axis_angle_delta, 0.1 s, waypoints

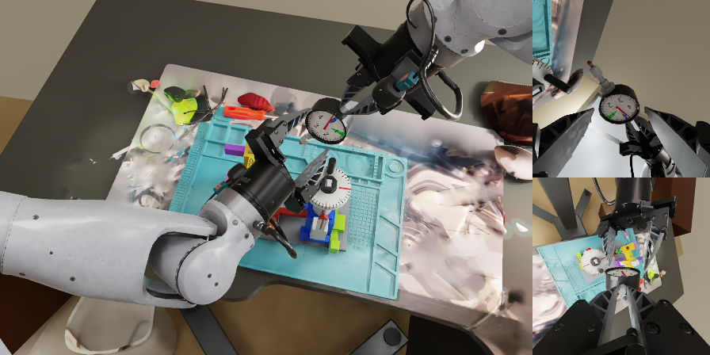R 459 -16 327, 3 47 -88, 36 82 45, 11. L 432 19 291, 84 -54 0, 31 48 82, 74. Camera 83 40 790, 47 7 -88, 16 -99 0

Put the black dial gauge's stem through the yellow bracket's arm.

right position: -0.3 2.0 0.0; rotation: -0.79 -0.13 0.59 5.0; gripper: 0.0
left position: -1.8 4.8 -1.0; rotation: -0.43 0.63 0.65 5.4
